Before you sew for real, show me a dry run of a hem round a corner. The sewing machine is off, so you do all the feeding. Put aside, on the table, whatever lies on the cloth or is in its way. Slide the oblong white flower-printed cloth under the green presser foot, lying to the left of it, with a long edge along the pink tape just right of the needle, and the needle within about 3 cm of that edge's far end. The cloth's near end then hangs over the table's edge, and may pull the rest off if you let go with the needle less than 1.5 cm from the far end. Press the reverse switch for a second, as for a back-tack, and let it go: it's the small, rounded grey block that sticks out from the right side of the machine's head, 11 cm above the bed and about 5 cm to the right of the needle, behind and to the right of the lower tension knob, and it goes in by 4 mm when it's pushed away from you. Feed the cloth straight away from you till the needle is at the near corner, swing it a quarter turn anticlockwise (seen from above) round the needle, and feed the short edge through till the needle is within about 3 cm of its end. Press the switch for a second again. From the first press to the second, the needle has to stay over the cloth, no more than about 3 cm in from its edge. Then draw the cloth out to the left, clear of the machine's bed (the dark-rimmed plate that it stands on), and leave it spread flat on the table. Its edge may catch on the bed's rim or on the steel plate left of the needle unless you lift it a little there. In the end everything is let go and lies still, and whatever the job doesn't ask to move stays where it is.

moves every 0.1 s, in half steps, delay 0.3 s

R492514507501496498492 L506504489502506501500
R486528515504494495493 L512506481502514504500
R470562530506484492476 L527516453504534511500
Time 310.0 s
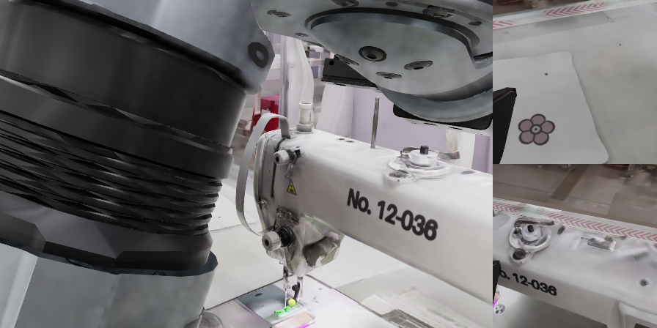C517 R532510317551529581584505445082e483527272 L450553427595522522523498403082e408563378

R458586546507478490480e449594522 L539524434510548517500e470478490
R453604557508474489470e437606538 L552534414513564520500e465474494
R451604563507472488480 L561534401513574520500
R455600567505472486475 L568532396514576518500
R460600567501472488484 L562538394513576522500
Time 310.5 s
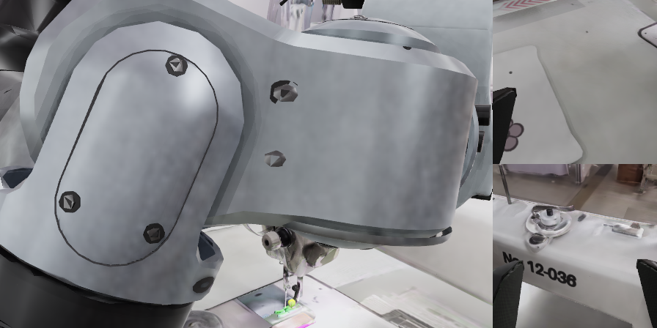C517 R526523322545518587588506453049e476541277 L456557417595531498497502400082e406562379

R466600569502474491481 L559540394513576522500e491476563
R469598572502474491488 L559542394513576522500e498470586
R471596573503474492487e459520549 L557542393512576521500
R472594571503474492492e469510535 L557540393507574520500
R474572558502478494490 L548542401508566523500
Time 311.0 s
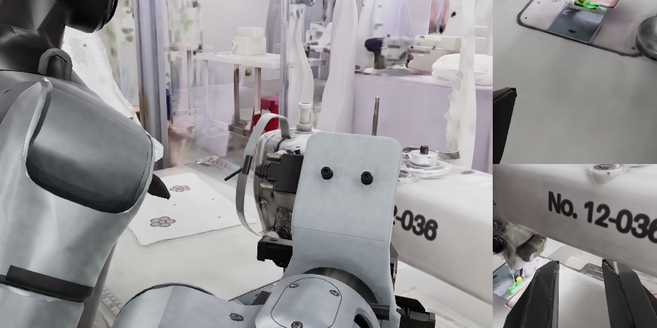C517 R519544335532508594594504467015e464557290 L469565396573548452442507419082e405558389

R480550547505484494494 L540542410507560525500e603488589
R484522528504488495500 L525538433503544522500e582486561
R490506517502492497500e498492486 L512530454501530518500
R493496510500494497500e500490480 L502518474499514512500
R493490510 L500508490501504506500
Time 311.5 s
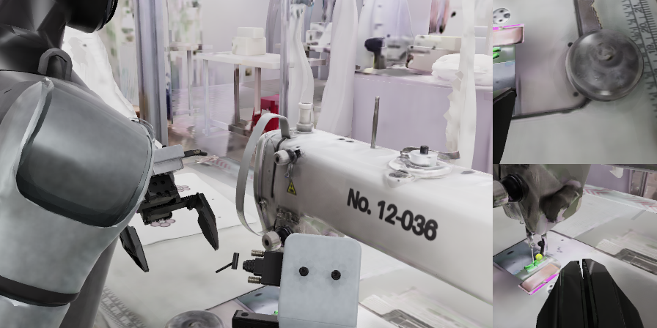C517 R516560344522507597597503478000e459560297 L481571376536560429410504457082e418555408

R493488510507498498500
R492488507 L505498504
R494490505 L505496504
R495494504 L505496504
R496498502 L505498504
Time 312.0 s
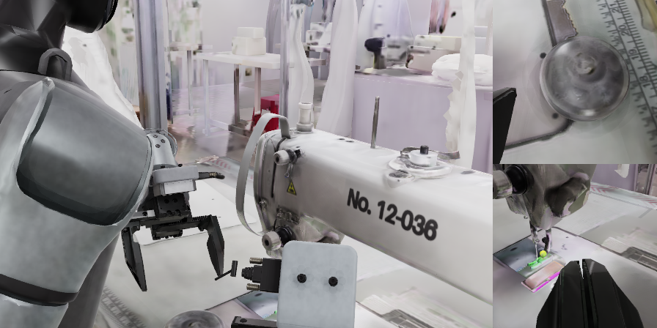C517 R515560345520506598598502480000e459559296 L481574372528561426407497463082e424554411

L505498504
L503498502
hold
hold
hold
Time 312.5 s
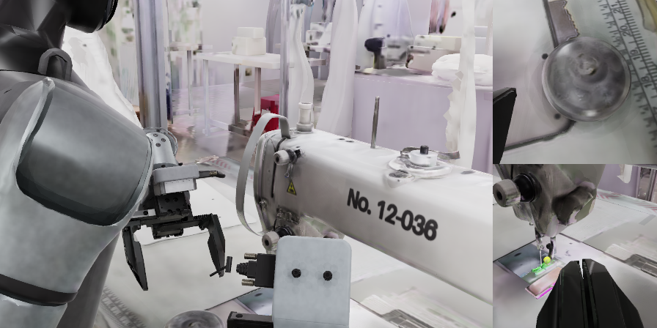C517 R514560346519505598598501481000e459559296 L481573372528561426407498463082e424554411

hold
L503508492
L507514488
L511532471
L516546462
L512550464
L506548475
L501536486
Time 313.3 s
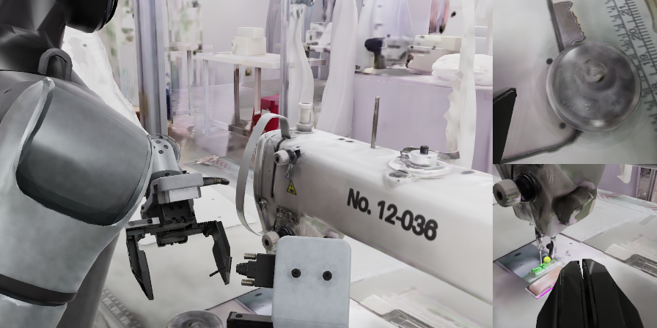C517 R514560346519505598598501481000e459559296 L484577369530561427408499462082e426556410

L498526489
L499514492
L498506493
L496502495498502499494
L496500495498502499494
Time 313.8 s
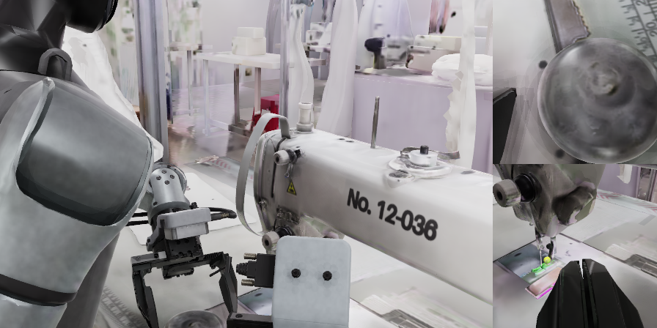C517 R514560346519505598598501481000e459559296 L485584366529562427408499462082e427559407

L496500495500502500487
L498500496500502500487
L498500496499502502487
L500500497500502500487
L498500499500502500494
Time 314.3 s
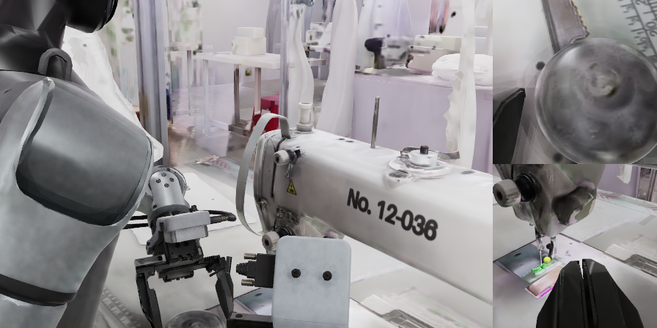C517 R514560346519505598598501481000e459559296 L485585366529562427407499462068e426559407

L498500499500500500494
L500490500500500500494
L500480500500500500504
L496464512
L489452522
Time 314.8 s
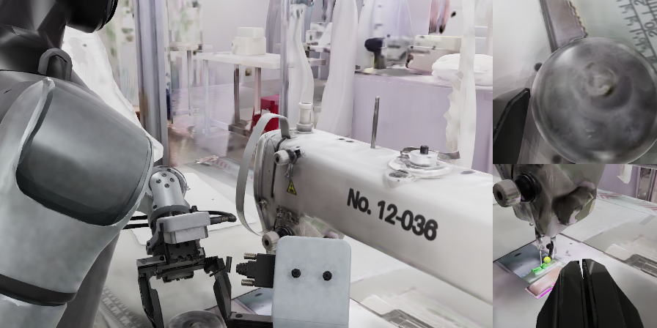C517 R514560346519505598598501481000e459559296 L485584365529562427407499463068e427558408

L488458526
L490466523
L496480515
L497490508
L499496502
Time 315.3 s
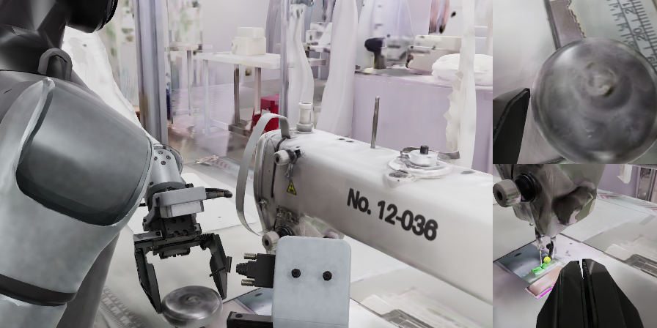C517 R514560346519505598598501481000e459559296 L484577369529562427407500462068e426556410

hold
hold
hold
L488498519499490502500
L480498537500478500500
L461496576500454497500
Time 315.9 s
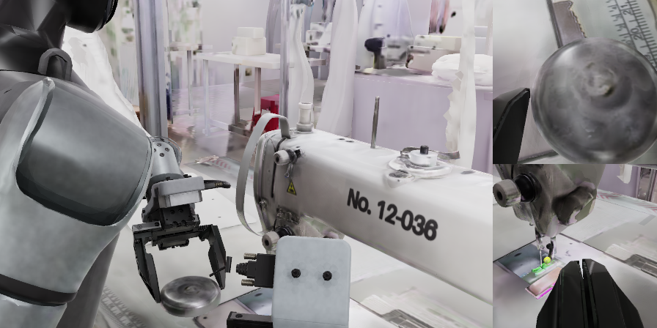C517 R514560346519505598598501481000e459559296 L483576370529562427407500462068e423555409

L452492604502438494500
L445488628505426494500
L446480639508422489500
L438482641509420492500
L427486638509422494500
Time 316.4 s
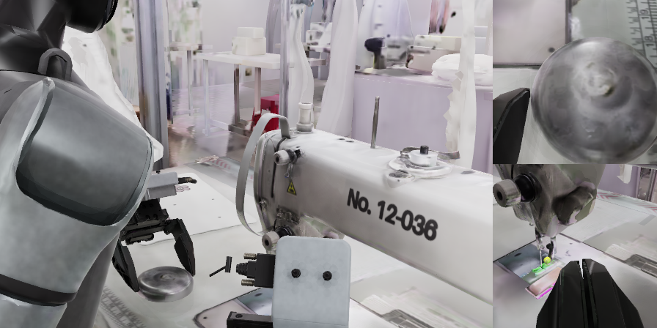C517 R514560346519505598598501481000e459559296 L472578385549562439425494434068e407551401

L415490631507424498500
L405494624506422499500
L394496616504422501500
L386498610502424501500
L380498605502424501500
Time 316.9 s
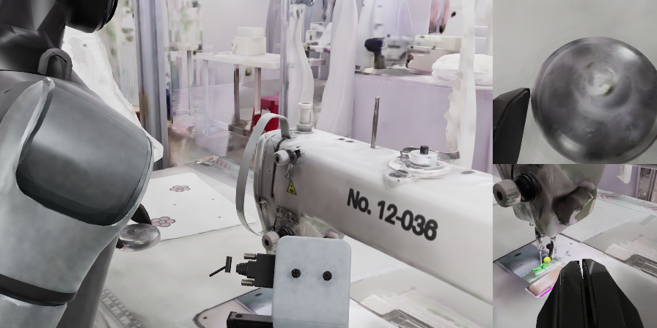C517 R514560346519505598598501481000e459559296 L457576413577561480476499403068e394548385

L375500601500422503500
L369500599500420503500
L367500598499420502500
L389516579499436502500
L411532559499450502500
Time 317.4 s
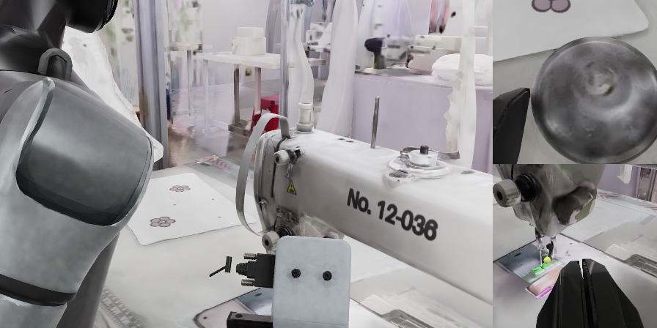C517 R514560346519505598598501481000e459559296 L433576435576561524531499405068e393548378

L447544531499472504500
L468548513500486507500
L483538500498496506500
L486526499498498506500
L487514498
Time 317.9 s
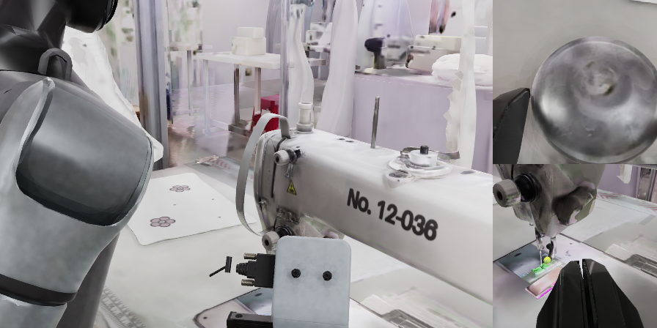C517 R514560346519505598598501481000e459559296 L419581447565560546560497420068e395550379

L487508498
L488504499501498506515
L488504499499498504515
L488504499499498504511
L490502497
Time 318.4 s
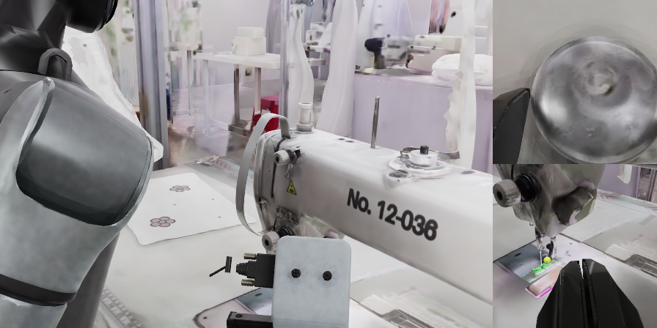C517 R514560346519505598598501481000e459559296 L419584447565560546560497420071e396552379

L491502498
L494500498
hold
hold
hold
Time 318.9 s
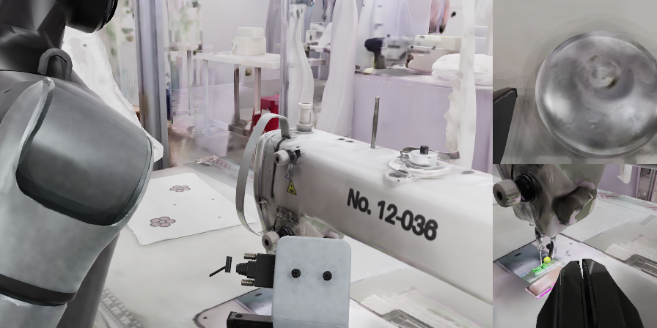C517 R514560346519505598598501481000e459559296 L417585447564561547560498420081e395551379

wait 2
L499486502
L499474502
L512452511501492498500
L529434521502484497500
L566446552504460495500
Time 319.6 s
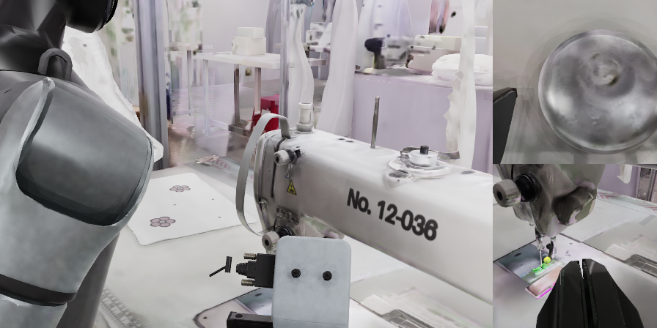C517 R514560346519505598598501481000e459559296 L416583447562563547561499421081e396552380

L596466576505438494500
L608486583505428494500
L601498575498428499500
L572508554495444504500
L548514533494460505500
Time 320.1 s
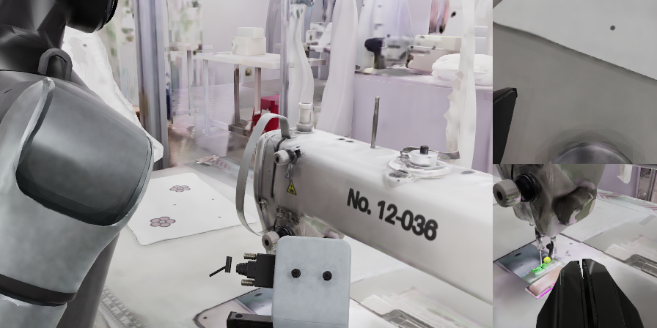C517 R514560346519505598598501481000e459559296 L432572461547555569583499444081e403556388

L518514513496482509500
L514508505499494504500
L509502502
L513498502
L516496502
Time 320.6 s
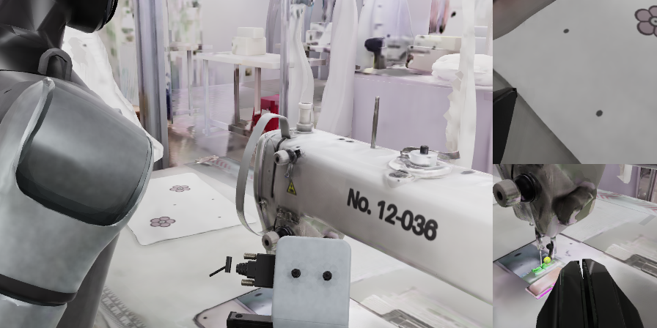C517 R514560346519505598598501481000e459559296 L441573468525557578595499470081e423564399

L516496502
L512496501
L507498500
L504498501
hold
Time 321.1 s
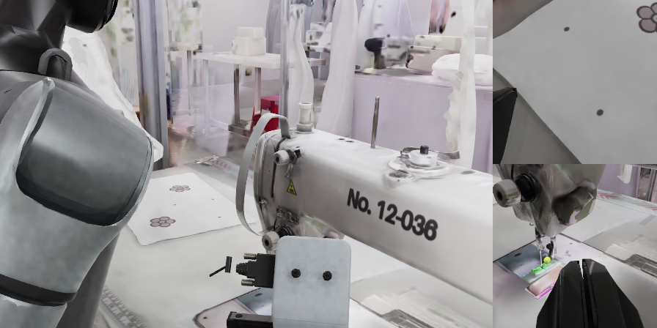C517 R514560346519505598598501481000e459559296 L442573468525557578595499470081e423564399

hold
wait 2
L504514508
L511530516
L514542521
L513546522
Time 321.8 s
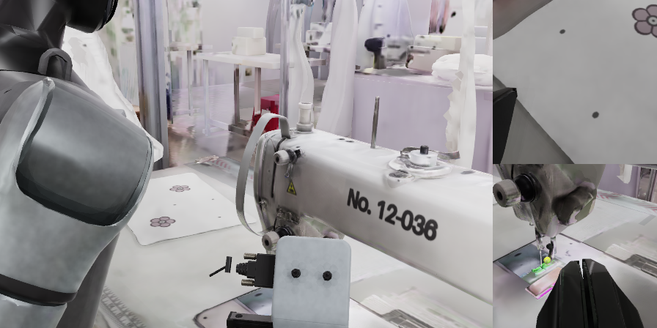C517 R514560346519505598598501481000e459559296 L443573469526556579595499469081e424564399

L506542515
L502540507
L500534500499500502500
L500528497
L496528492493500502500
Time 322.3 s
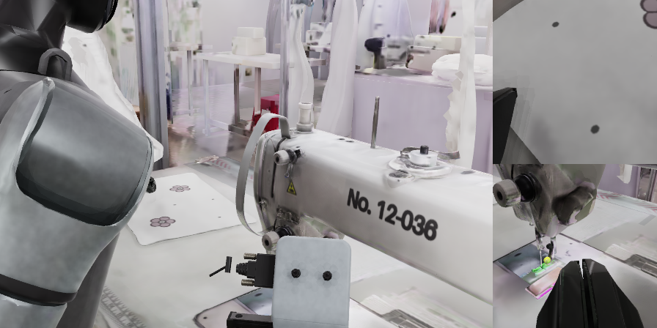C517 R514560346519505598598501481000e459559296 L445582472525557578595500470081e424565397

L494532488490500503500
L500530480488504503500
L505530474487510500500
L513528460487522500500
L520528450487532500500
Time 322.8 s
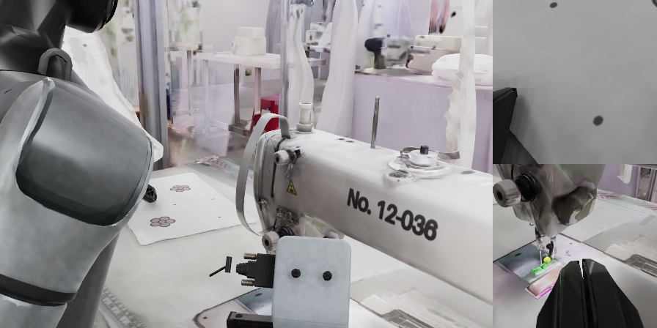C517 R514560346519505598598501481000e459559296 L445585473525557579595500470081e423566395

L526526442487538500500
L528526436486542499500
L527526433486544499500
L526526432486544499500
L526526432487542500500
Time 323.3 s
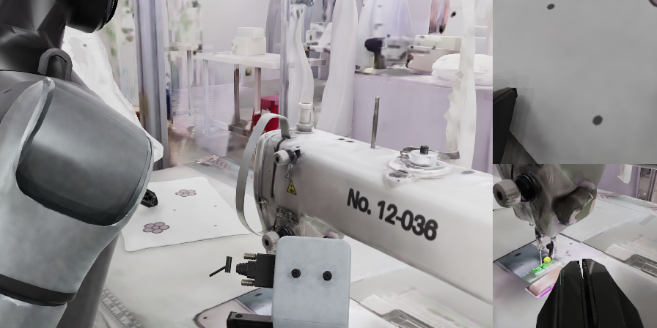C517 R514560346519505598598501481000e459559296 L449585466540556572587501451081e417565393

L523526432487542500500
L520526433487542500500
L517526433484542501500
L516524435486542502500
L515524434486542502500
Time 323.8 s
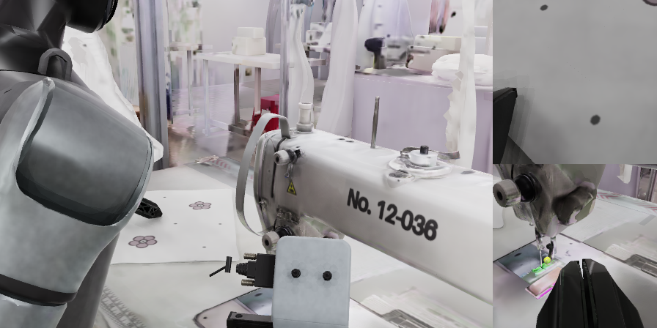C517 R514560346519505598598501481000e459559296 L455585455561556555566501425081e409562390

L513524435486540502500
L512524437488540503500
L509522437488540503500
L508522439488540506500
L507522438488540506500
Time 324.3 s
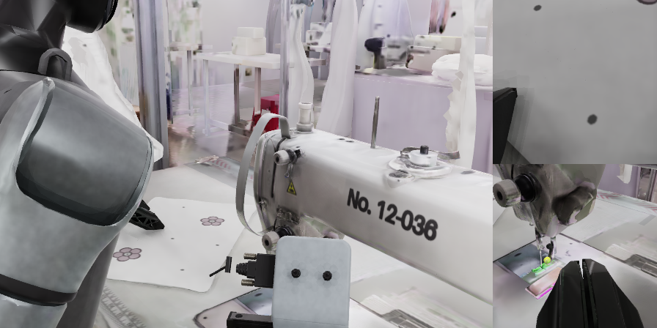C517 R514560346519505598598501481000e459559296 L461585444576556532539499408081e404558390

L505522439488540506500
L505522439488538506500
L504522441488538506500
L503522442488536506500
L502522447488536506500
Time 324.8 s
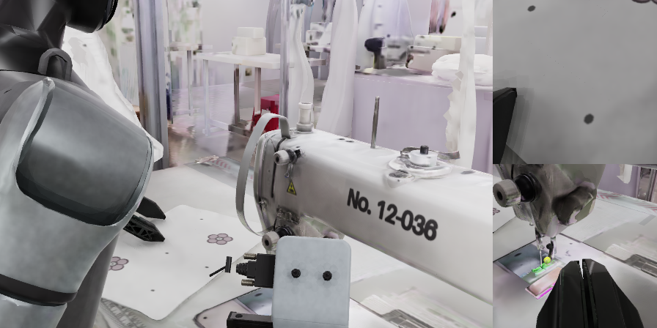C517 R514560346519505598598501481000e459559296 L466585433582556506508499400082e403556392

L497522458490526507500
L492522467490516507500
L487520480490506510500
L485520486490502510500
L483520490490498510500
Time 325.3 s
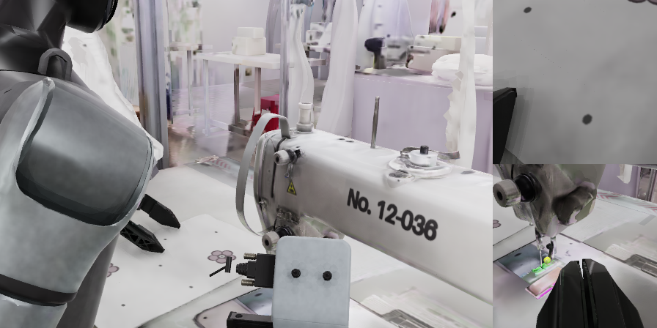C517 R514560346519505598598501481000e459559296 L470585425582555486483499401082e403555394

L482520491491498508500
L483520492491498508500
L483520492491498508500
L483520492491496508500
L483520492491496508500
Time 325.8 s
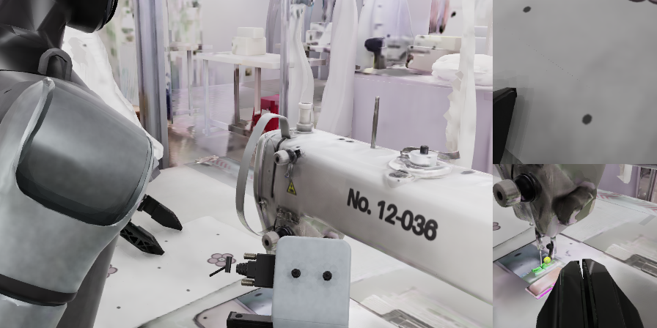C517 R514560346519505598598501481000e459559296 L470585424581556484481499402082e403554395

L483520492491496508500
L482520494491496508500
L482520494491496508500
L482520494491496508500
L482520494491496508500
L480518487490496510500
L479518482490496510500
L479518472490496510500
L481518468491494508500
L481518466491494508500
L481518466491496508500
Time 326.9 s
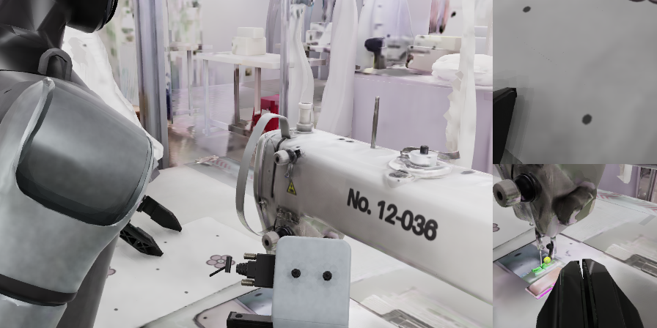C517 R514560346519505598598501481000e459559296 L470585422581556484481499402082e402554393

L481518466491496508500
L481518466490496510500
L481518466490496510500
L481518466490496510500
L480518463491496508500
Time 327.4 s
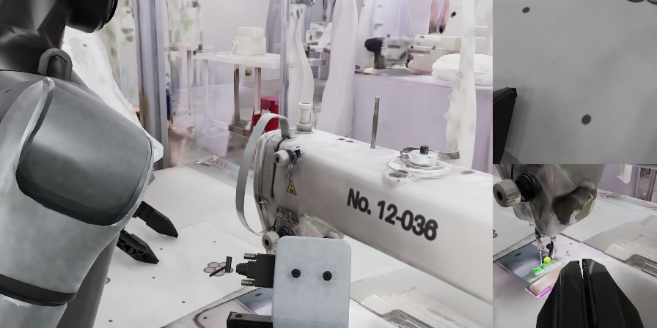C517 R514560346519505598598501481000e459559296 L470585416581556484482499402082e400554389

L480518463491496508500
L480518463491496508500
L482518464493496510500
L483518465492498511500
L483518465492498511500
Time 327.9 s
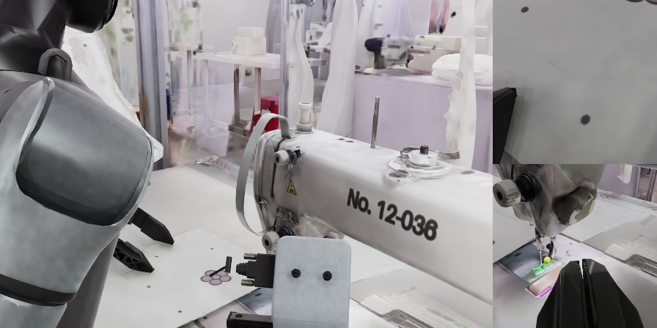C517 R514560346519505598598501481000e459559296 L469585409581556485482499402082e398553385

L485518464491496508500
L486518462491496508500
L487518463491498508500
L487520463492498511500
L486520465492498511500
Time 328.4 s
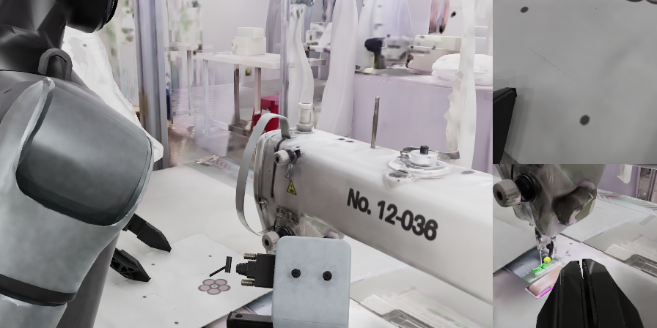C517 R514560346519505598598501481000e459559296 L469585403581556485483499402082e396552381

L487520463492498511500
L487520463492500511500
L487520463492502511500
L489520464492506511500
L489520464492510511500
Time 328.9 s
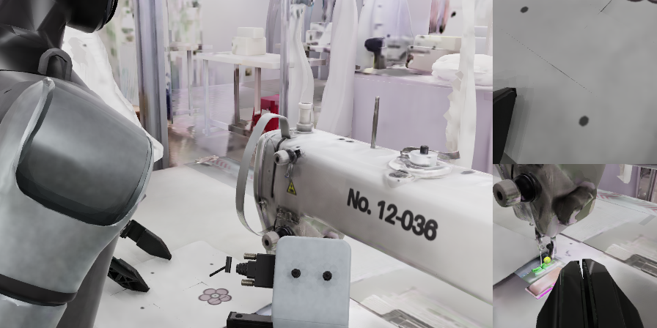C517 R514560346519505598598501481000e459559296 L470585397581556484481499402082e396552378

L489520467492512511500
L489520472492510511500
L486518479492506511500
L484518485492502511500
L483518490492500511500
